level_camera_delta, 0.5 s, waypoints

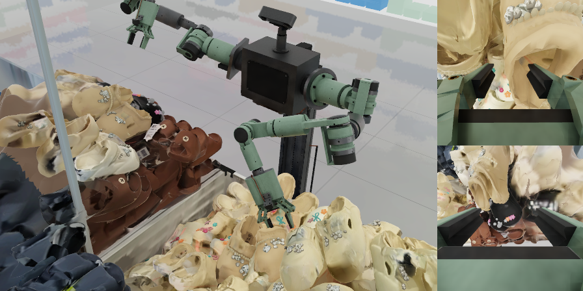R -354 821 1948, -34 84 -43, -72 6 69, 75. L 205 1109 1146, 39 81 -44, -89 46 4, 54. Camera 2248, 0 56 83, 100 0 0

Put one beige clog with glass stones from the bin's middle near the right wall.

R500500500500500500500 L505510496500500500502
